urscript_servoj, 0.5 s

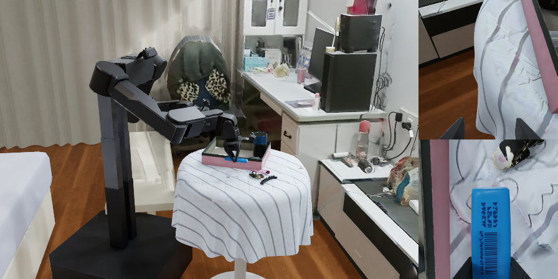R joints -64 9 84 -76 -74 -60 70, 508 -7 68, 17 2 -99, 11 -99 -1, 23. L joints -32 -17 22 126 26 -6 -38, 274 342 93, 87 2 -50, 2 -100 -1, 36. Camera 993 -1662 788, -32 88 -34, 94 34 0
servoj([-1.1190, 0.1618, 1.4736, -1.3267, -1.2978, -1.0522, 1.2168]) # right
rq_move(195) # right
servoj([-0.5592, -0.2977, 0.3790, 2.1909, 0.4592, -0.1036, -0.6696]) # left
rq_move(164) # left

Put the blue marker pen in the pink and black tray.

servoj([-1.1518, 0.1673, 1.5029, -1.3775, -1.2961, -0.9756, 1.2490]) # right
rq_move(255) # right
rq_move(166) # left
